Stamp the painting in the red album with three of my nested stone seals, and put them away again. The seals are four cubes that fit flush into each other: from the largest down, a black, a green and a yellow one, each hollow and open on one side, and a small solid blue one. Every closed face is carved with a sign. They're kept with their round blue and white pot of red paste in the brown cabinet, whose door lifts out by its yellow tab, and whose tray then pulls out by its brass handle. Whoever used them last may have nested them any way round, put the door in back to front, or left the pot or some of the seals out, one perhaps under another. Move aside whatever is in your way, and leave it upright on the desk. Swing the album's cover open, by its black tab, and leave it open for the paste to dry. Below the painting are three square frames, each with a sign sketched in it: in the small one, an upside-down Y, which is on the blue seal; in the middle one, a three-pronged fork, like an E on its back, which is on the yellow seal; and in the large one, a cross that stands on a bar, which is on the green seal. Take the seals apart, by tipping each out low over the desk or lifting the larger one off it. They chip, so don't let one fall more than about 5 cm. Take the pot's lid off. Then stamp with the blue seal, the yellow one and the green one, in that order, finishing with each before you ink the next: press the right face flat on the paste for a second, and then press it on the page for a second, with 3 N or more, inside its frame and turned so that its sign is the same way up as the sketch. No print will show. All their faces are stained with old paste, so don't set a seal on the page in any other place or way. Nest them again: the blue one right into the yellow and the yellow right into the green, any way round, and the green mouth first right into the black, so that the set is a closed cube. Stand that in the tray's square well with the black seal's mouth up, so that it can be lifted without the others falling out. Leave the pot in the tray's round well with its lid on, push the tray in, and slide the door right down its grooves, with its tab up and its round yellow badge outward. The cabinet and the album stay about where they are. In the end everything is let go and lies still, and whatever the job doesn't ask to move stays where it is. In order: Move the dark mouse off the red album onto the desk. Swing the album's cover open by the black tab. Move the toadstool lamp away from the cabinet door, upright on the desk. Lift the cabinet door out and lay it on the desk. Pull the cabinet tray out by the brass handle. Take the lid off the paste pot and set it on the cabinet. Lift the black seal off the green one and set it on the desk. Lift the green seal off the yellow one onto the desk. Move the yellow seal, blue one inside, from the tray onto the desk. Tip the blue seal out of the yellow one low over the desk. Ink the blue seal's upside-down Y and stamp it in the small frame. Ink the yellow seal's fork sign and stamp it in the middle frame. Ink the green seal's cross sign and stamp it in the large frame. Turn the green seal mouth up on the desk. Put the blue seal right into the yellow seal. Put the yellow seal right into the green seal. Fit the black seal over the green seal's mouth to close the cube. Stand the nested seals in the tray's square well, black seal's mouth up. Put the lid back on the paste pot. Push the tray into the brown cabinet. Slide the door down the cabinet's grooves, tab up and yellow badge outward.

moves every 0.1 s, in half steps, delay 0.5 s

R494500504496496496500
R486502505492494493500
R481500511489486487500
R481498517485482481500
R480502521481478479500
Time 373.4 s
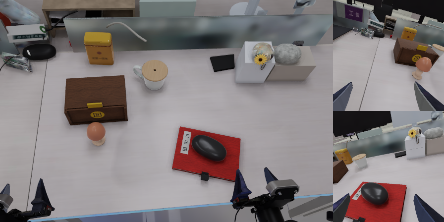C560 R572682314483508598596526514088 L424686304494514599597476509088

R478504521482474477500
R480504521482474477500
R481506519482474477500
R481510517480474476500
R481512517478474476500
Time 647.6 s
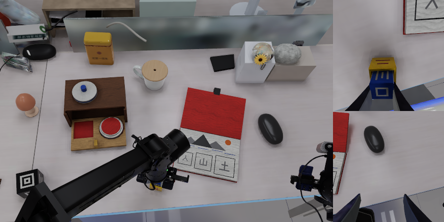C560 R610677312510576564599499485059 L509708312504600502597497476028

L494502498
L494502498
L494500498
L496500498
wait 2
L500500500500500500525
L500500500500500500525
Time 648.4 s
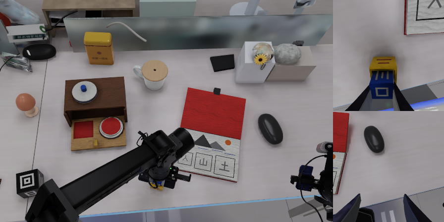C560 R610677312510576564599499485059 L509708312501600500597500476028

L500500500500500500521
hold
hold
hold
hold
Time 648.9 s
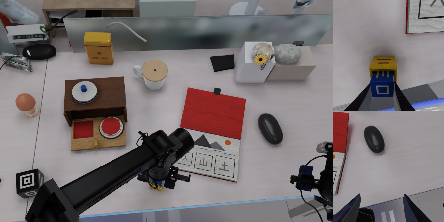C560 R610677312510576564599499485059 L509708311500600500597500476039

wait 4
L502506504
L504512506
L503520508
L502524506
L500520504
L498514500
L498506500498498500460
L498504500498498502460
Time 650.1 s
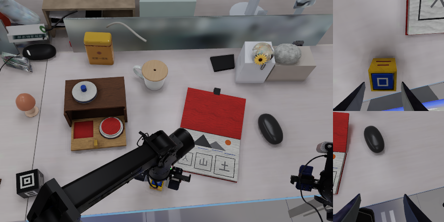C560 R610677312510576564599499485059 L509710312500600500597500476052

L498502500498500502462
L498502500500500500463
L496502500500500500463
L498504500500500500463
L496498498
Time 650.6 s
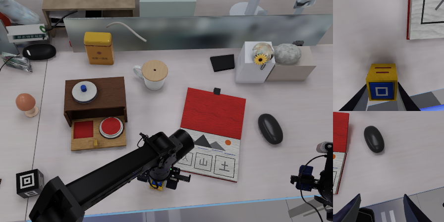C560 R610677312510576564599499485059 L509712313500600500597500477038

L496492498
L496480498
L496466498
L498460500
L502464502
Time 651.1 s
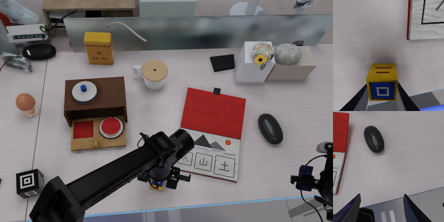C560 R610677312510576564599499485059 L509712313500600500597500477038

L500474500
L500482500
L500488500
L502488500
L502488500
L502488500
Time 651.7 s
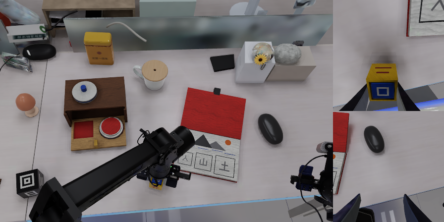C560 R610677312510576564599499485059 L509707313499600499597501477038

L502490500
L502492500
L502496500
hold
hold
hold
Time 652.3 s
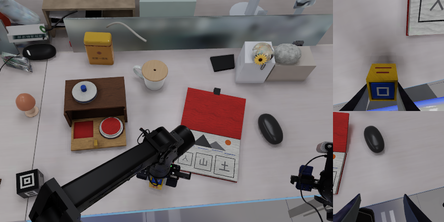C560 R610677312510576564599499485059 L509706313499600500597501477038

hold
L490490497498496498490
L480482493498490498490
L463462489496480494490
L447450486493472491490
L441446488491468491490
L443450488491466491490
L445472488491466491490
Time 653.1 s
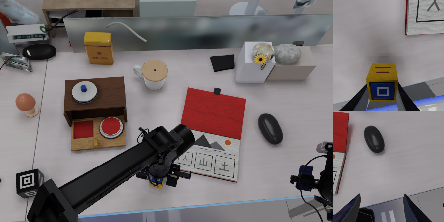C560 R610677312510576564599499485059 L508704312500600500597500477038

L445486488491466489490
L445498490491466489490
L447502490493466487490
L447506490493468487490
L447506490493468487490
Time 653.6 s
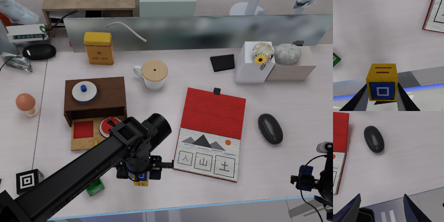C560 R610677312510576564599499485059 L496692310507600497600493499038

L446512492493468487490
L452514493493470489490
L470512496495478492490
L478512496495482492490
L478512494495484492490
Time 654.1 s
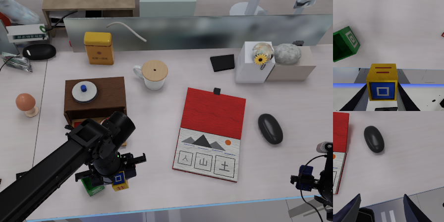C560 R610677312510576564599499485059 L480691307516599495595486528038

L476512494494486494490
L482510497496488494490
L490510497496490494490
L494508498498494494490
L494508498498494496490
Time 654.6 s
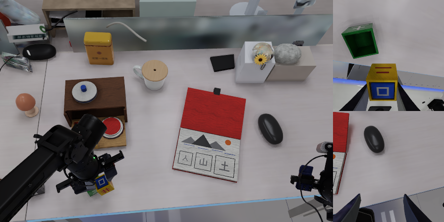C560 R610677312510576564599499485059 L472692305522597495588482544038

L492508497496494496490
L490508497496492496490
L492508497496492496490
L498506500498496496490
L504504500
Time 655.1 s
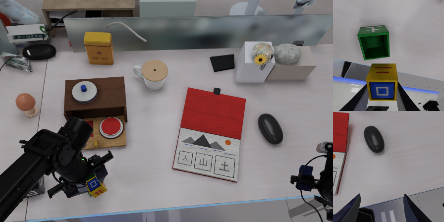C560 R610677312510576564599499485059 L467694304525597496584481551038

L504504500
L504504500
L504504500
L502504500
L502504500
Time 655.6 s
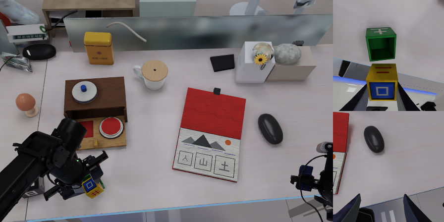C560 R610677312510576564599499485059 L465694304526597496581480555038

hold
hold
hold
hold
L496502506
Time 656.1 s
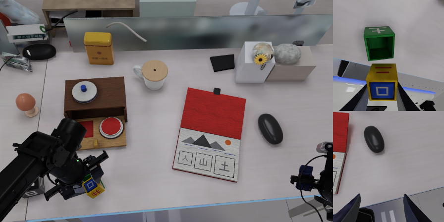C560 R610677312510576564599499485059 L466694304527596496581479555038

L491502511
L484502525
L481502537
L484506533
L488512523
L497512512
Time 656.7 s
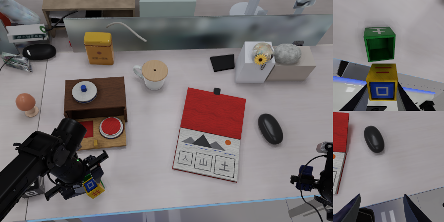C560 R610677312510576564599499485059 L465696304527596495581480556038

L500512506
L500508502
L500508498
L496504500
L492500499
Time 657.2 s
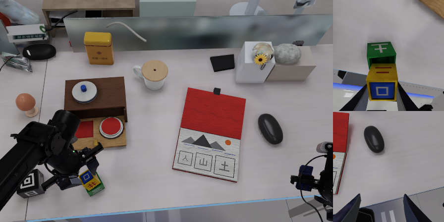C560 R610677312510576564599499485059 L462698311527596495580480556038

L490498503
L490498503
L492504501
L494510502
L494510500502502506490
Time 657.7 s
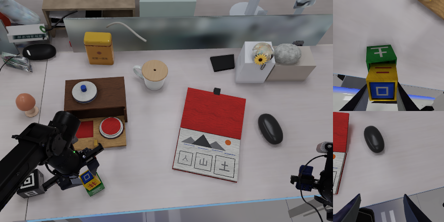C560 R610677312510576564599499485059 L461700311527596496581480556038

L494508500501502510490
L496506500503500518490
L496506500504500522490
L498504500506498527490
L500504502506498527490
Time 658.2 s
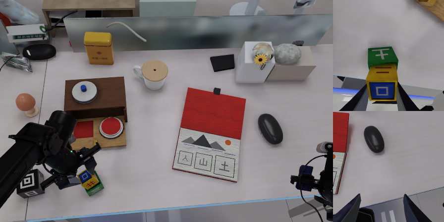C560 R610677312510576564599499485059 L460700311528596495580479556038

L502504502506498527490
L504502502506498527490
L504504500505498520490
L504508500503498514490
L502510502503498510490
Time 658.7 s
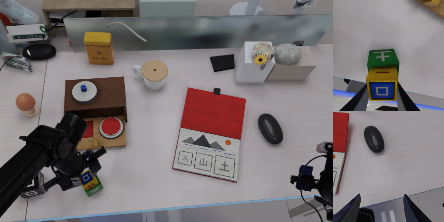C560 R610677312510576564599499485059 L461702311513599498584490554038

L500512502504498506490
L498512502
L498508502
hold
hold
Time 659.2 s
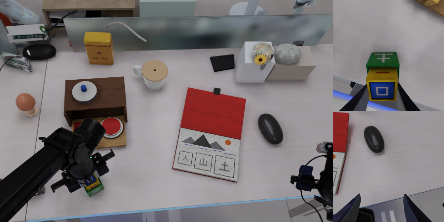C560 R610677312510576564599499485059 L462704310501600500584499554038

hold
hold
hold
hold
L498500500500500502525
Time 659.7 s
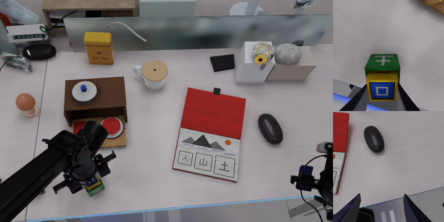C560 R610677312510576564599499485059 L462705310500600501584499554038

L498500500500500502525
L498498500500500502522
L498500500498500500505
hold
hold
hold
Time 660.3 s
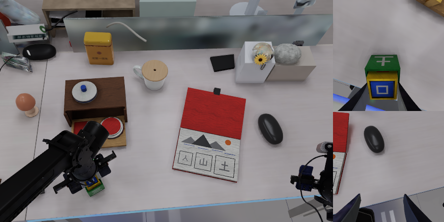C560 R610677312510576564599499485059 L462705311499600502584500554058

hold
hold
hold
hold
L498490496
L497480492
